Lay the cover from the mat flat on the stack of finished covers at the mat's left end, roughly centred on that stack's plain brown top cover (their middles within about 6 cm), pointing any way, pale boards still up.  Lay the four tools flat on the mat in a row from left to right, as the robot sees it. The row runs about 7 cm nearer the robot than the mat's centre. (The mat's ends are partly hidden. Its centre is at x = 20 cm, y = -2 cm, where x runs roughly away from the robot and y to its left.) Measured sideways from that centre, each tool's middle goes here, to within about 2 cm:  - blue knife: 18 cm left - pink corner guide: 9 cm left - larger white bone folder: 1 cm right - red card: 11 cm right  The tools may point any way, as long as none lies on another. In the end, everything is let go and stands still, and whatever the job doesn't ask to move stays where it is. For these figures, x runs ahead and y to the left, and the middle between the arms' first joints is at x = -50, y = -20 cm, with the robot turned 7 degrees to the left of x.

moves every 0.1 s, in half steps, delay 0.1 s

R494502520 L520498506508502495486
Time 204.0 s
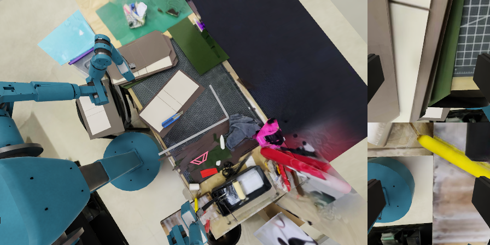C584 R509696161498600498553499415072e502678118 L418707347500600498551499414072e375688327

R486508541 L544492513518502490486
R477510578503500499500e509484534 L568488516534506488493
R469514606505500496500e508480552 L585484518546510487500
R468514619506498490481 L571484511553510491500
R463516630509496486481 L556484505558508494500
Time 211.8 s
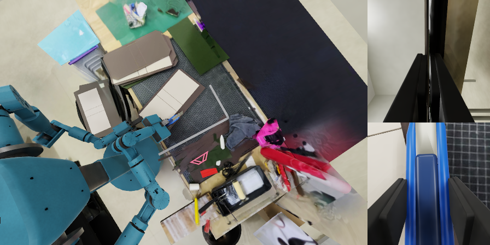C584 R477708275543584532560500420031e472666185 L435716283585500553501600499002e300715268

R506454483 L499460502
R504476490 L498476499
R501492498 L498494499
hold
hold
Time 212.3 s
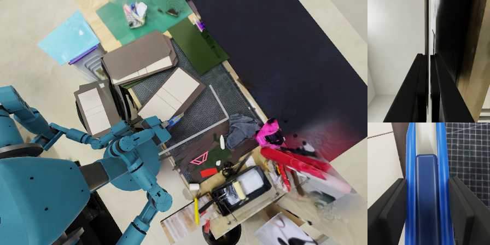C584 R478700272543584532560500420031e475664185 L435710283584500554501600499002e298714264

L489494510
L478486519
L457480539
L441474557
L427480579502506501498
L420488594502510501498
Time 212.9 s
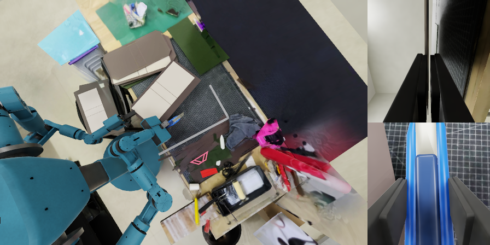C584 R478700272543584532560500420031e475664185 L425705293585500553501600499002e288711273

Re491510499 L418496604502510501498
Re490510501 L420500605502512501498e422428699
L420500605503514502498e473392788
L422498602505516503498
R496508510500492500490 L424498601505516503498
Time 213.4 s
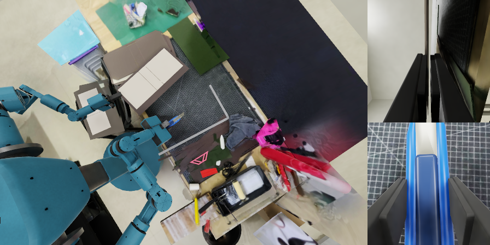C584 R479700272543584533560500420031e475664184 L403705321589500545501600498002e271692321

R491514518500484500490 L423500603503514502498
R485522524500472500490 L421502606505512503498
R482528529500460500490 L421502604505512503498e554342624
R483536532498454499490 L424508599505510503498e570370599
R484540530498450499490 L430514593504508505498
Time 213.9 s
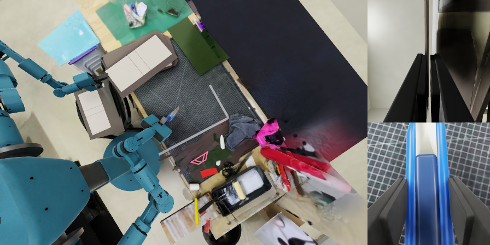C584 R474705279533584543579500439031e477666182 L382705350594500535501600499002e274654360

R489544521500462500490 L449530570
R495548516500474500490e495528482 L466542550
R496540510498488499490e486526491 L484534530
R498528503 L493524515
R499512502500500500517 L499510506501500498532
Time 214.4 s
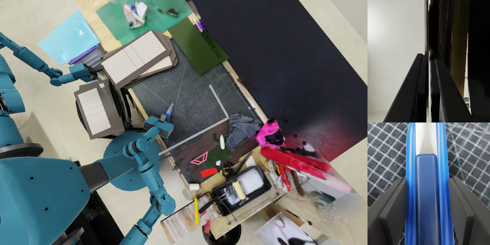C584 R472716283521585548592499461031e478670177 L371712364594501533499600500002e280644367

R499504502500500500517 L501502503501500498532
R500500500500500500510 L500500500500500500522
L499500502500500500507
hold
hold
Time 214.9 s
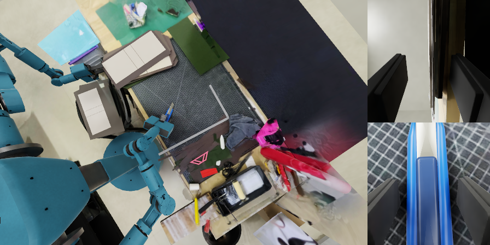C584 R472717284521585548592499461047e478670177 L371713364594500533500600500034e279646366

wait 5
R503482495 L481498493
R506464490 L464494487
R526454467500504500500 L460490477494496494500
R546450446500508500500 L463486472489490488500
R566470421500518500508 L492474464484486480500
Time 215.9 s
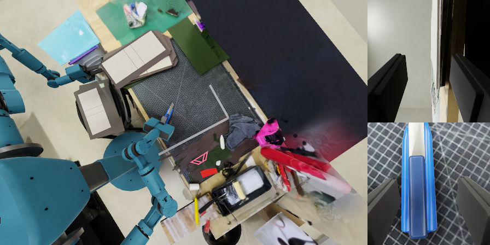C584 R475710279522585548591499460047e481670175 L365711362594498535503600498034e277647364

R578488405500526500508e529536435 L520464456481484474500
R583498398500532500500e519544432 L541456450476478463500
R579502396501536503500 L550454446470472453500
R579504396499538502500 L556458448466468448520
R582504396499538502500 L561464448465466450520e522668363
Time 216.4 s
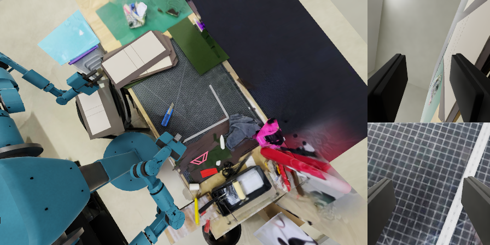C584 R496706253534585540577499436055e489676160 L372701349581480555536591480039e268670344

R581502397499538502500 L571474450463464453509e563668355
R583500398499540502500e508524446 L583482451458466457500
R581500397500538500500e505524447 L593494457451464465500
R578504398500536500500 L598506460447464471500
R579504396499532502500 L601514464443468481500
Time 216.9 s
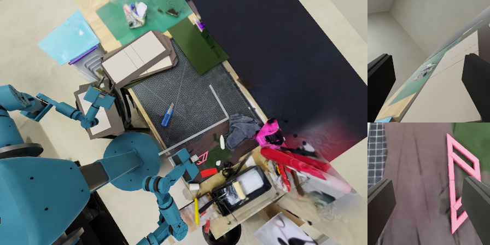C584 R515706229544585527552500415055e492681146 L391696337552479583571564471054e284707308

R579504396499530502500 L601522467439472488500
R570522412500522500500 L600524468435478490500e672516351
R558540426500514500500 L600522468434482492500e674492380
R535546451499506502500 L601522464433486493500
R518544476 L604518459433492493500
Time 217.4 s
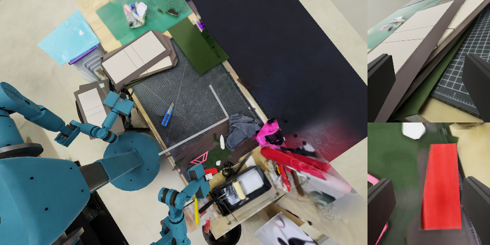C584 R535712204549586516531500405055e495684128 L419704328529532590585534460054e332717269

R506524490 L604518447432494495500e668452499
R501508494 L605516438433498498500e665450575
L610500434438504501500
L609498424439504504500
L602496413444500507500e619418584
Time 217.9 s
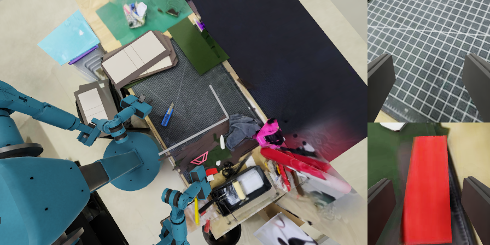C584 R536716202548586516531500405055e494686124 L446711311526580553586506449054e373703273

L592494409450494511500e606412579
L583494413464488515500
L577496419475484517500
L556496441484486514500e567412544
L533494462494490510500e547430534
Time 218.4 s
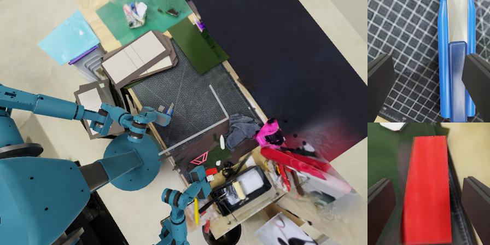C584 R536716202548586516531500405055e494686124 L467712289513597522590498457054e398682288

L515496484497496505500
L506496499
hold
hold
hold
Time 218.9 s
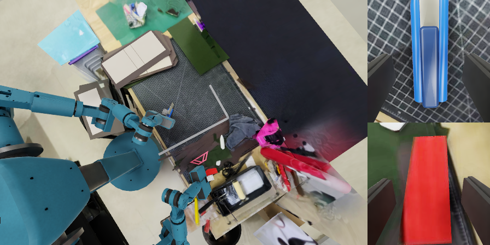C584 R536716202548586516531500405055e494686124 L471711283508598519592500461054e404673292

R502500501
R501502503
R502504501
R503504502 Le504484531
R503502502 Le505482536
R503502502 L500498507
R503502502
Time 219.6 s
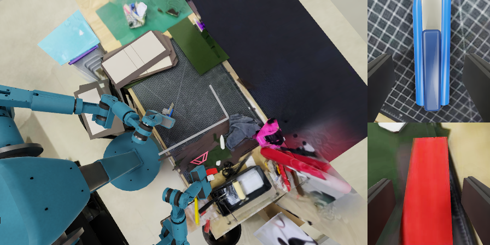C584 R537717202548586516531500405055e494686124 L471712284508598519592500461054e405671296

R503504502
R503502502 Le505484527
R502502501 Le505484527
R501504498
R501506498
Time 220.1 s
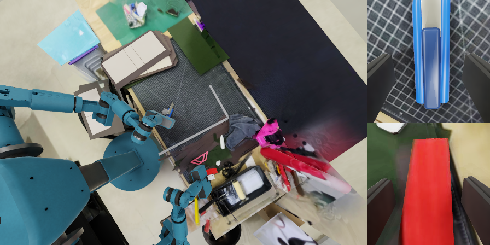C584 R537718202548586516531500405055e494686124 L471711283507598519592501461054e405670298

R500504500
hold
R502502501
R502504501 Le503490514
R500500500
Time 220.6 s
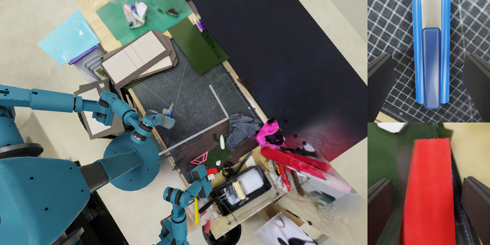C584 R538718203548586516531500405055e494686124 L471712283507598519592501461054e405669299

R500500500 L500500500
L500502496
hold
R500500500500500500465 L504512505500498500500
R500500500500500500465 L507522511500496500500
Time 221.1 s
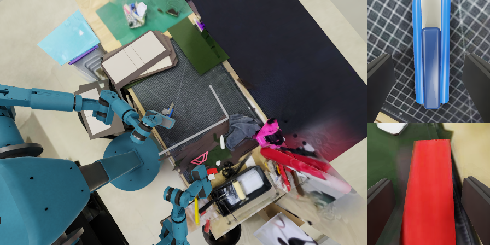C584 R538718203549586516531501405049e494686124 L471712283507598519592500461054e405669300

R500500500500500500477 L505526508
R500500500500500500482 L501528503
R500500500500500500482 L498522499500500500460
R500500500500500500482 L498516499500500500460
L500508500500500500472
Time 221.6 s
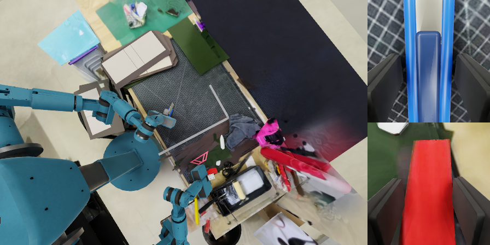C584 R538718203549586516531501405039e494686124 L472717284507598519593500462042e404671300

L500502500500500500484
R500496500 L498500499500498500484
R500494500 L498496499500498500484
R500474500 L500476500
R500456500 L501458498
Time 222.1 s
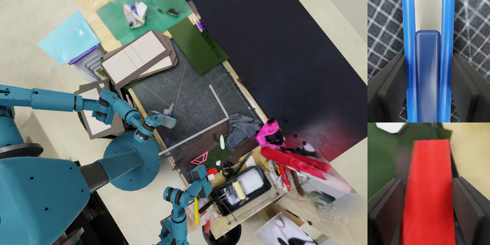C584 R537717202548586515531500405039e494685124 L472717284507598519593500462031e404671300

R501470503 L501470498
R501492503 L501492498
hold
hold
R495486516500494500490 L501490513
R490472531500490500490 L503478525500502500490
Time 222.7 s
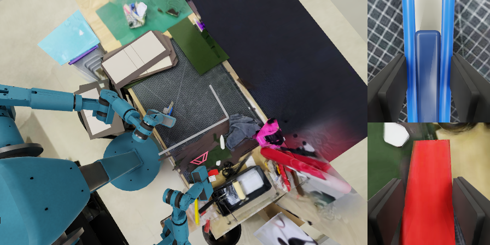C584 R538712202549586515530500405039e496683125 L472713285508598520593500463031e405669301

R477476571500476500490 L504478561500506500490
R465484605500464500490 L506484591500506500490
R458490623500456500490 L507492613500506500490
R457496629501448498490 L509498621500508500490
R456498630501446498490 L508500626502508501490
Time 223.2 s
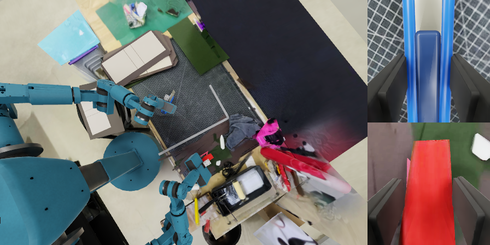C584 R531709223542587527555499416039e498679137 L473709302508598518591500458031e404665313

R454498629500446500490 L507498625502508501490
R454498629500448500490e484476578 L506504622500506500490
R457496629500452500490e477472585 L507512620500504500490
R451502630499464502490 L503530589
R455504628500476500490 L502542558
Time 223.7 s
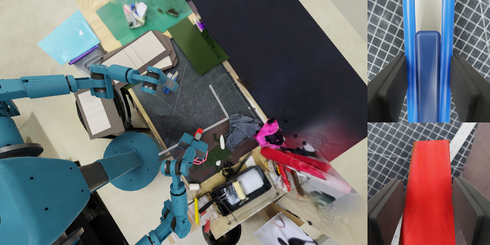C584 R518709261523587544590499456039e495671157 L476711336509598518587501451031e398659330

R462524601500488500490 L500536531
R473544573 L499524513
R485540538 L500512504500498500517
R490530515e499494506 L500504500500500500517
R497514505500500500515e507492497 L500500500500500500510
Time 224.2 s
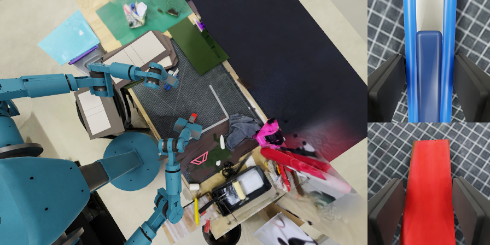C584 R510716281519587546593499463039e487666173 L476718342509598518587501451042e396660332

R503504499499500497515
R500500500500500500509
hold
hold
hold
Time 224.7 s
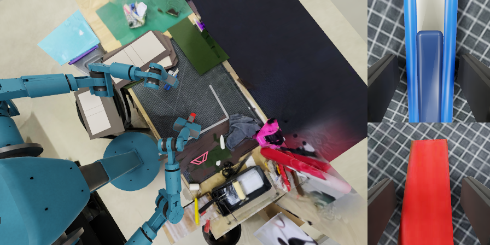C584 R510717282519587546593499463053e487665173 L476718342509598518587501451047e396660332

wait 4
R505482496 L498484499
R510464492 L497466498
R533450474507500497489 L486440503498502499500
R551444456513498494489 L474422507498504499500
R579466431519496493495 L446428523497514501500
R594488418524496492500 L422442534495524504500
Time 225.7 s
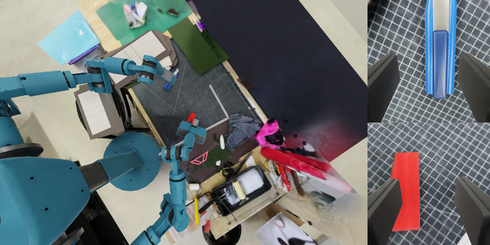C584 R516708276520584550593499464043e493664166 L473707343509598518586501450047e395657335

R602502408527498491500 L404456544494530506500
R600504409530496490500e537526346 L396466548492532505500
R601504407530496490500e535508347 L401474549493528503500e428514554
R604506402525498490500 L409476544495524504500e435510544
R591522415519498493500 L436482531496514502500
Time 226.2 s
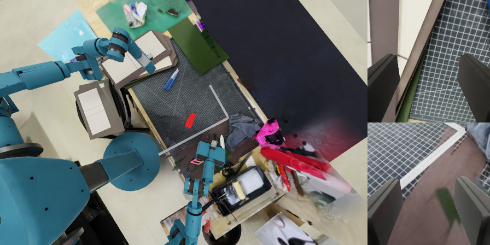C584 R543705253524563574595500469043e505671128 L447694354509599508568500427047e377658353

R581538423513498494500e546414404 L457488523499506502500
R555540450506500494500 L479496511
R531542470 L494498501
R508524491
R502506497
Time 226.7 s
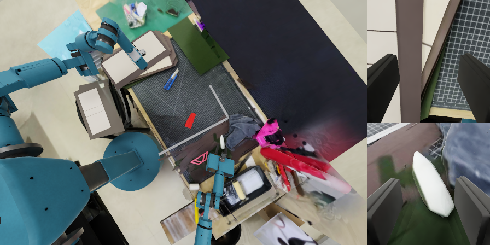C584 R556715241525556579596499471043e511661110 L439692358508599507564500424047e371658357

hold
hold
hold
R502502501
R503502502
R503502502
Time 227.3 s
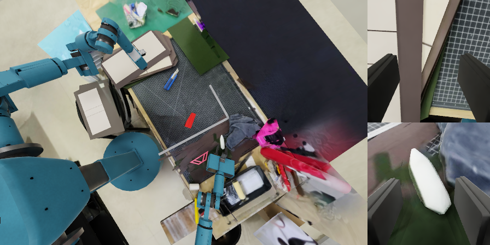C584 R557715240525556579596499471043e511660110 L439692358508599507564500423047e371658357

R503502502e513470506
R505502503e516464505
R507500500
R504500500
R503504499
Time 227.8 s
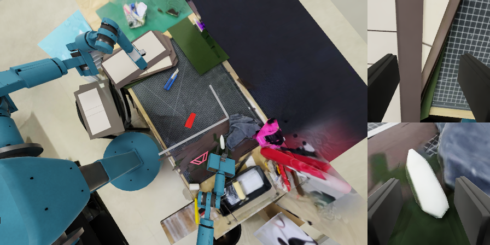C584 R558715241525556579596499471043e514655111 L439692358508599507564500423047e371658357

R502506501e508478505
R500506500e508476505
R504502498
R503504499
R500504500
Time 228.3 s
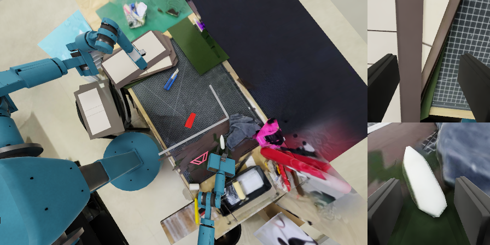C584 R558717241525556579596499471043e515652112 L439692358508599507564500423047e371658357

R500506500
R500506500
R500506500
R500504500e502490504
R500506500e505490503
